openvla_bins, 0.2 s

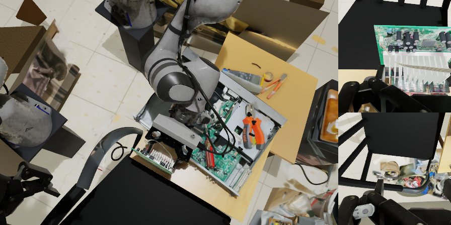R -255 199 537, 37 54 76, 61 -76 24, 89. L -25 150 861, -39 81 44, -87 -48 13, 89. Camera 959, 0 -28 -96

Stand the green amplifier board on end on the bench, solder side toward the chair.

128 128 128 128 128 128 254 133 118 124 128 128 128 255
